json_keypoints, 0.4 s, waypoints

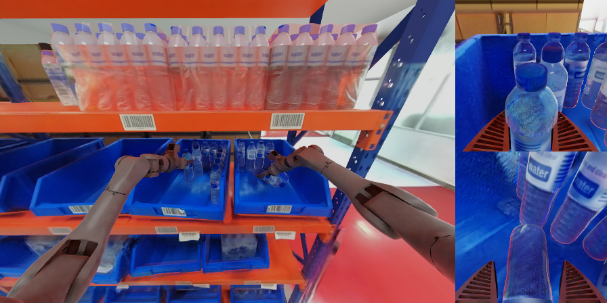R 811 -219 54, 63 33 -71, 61 -77 18, 93. L 782 279 168, 89 -13 -44, -14 -99 0, 61. Base. Camera 52 24 565, 91 0 -41, 0 -100 0
{"right": {"points": [736.1, -259.3, 138.6, 776.8, -175.9, 43.9, 845.7, -263.1, 64.1]}, "left": {"points": [675.1, 293.8, 220.4, 776.2, 238.7, 167.7, 787.5, 318.8, 167.8]}, "base": [0.0, 0.0, 0.000]}

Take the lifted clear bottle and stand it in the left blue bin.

{"right": {"points": [744.0, -259.7, 122.3, 795.9, -190.6, 31.4, 840.7, -247.4, 43.3]}, "left": {"points": [676.5, 295.3, 215.4, 776.4, 226.5, 163.5, 790.9, 335.2, 163.1]}, "base": [-0.1, 0.0, 0.000]}
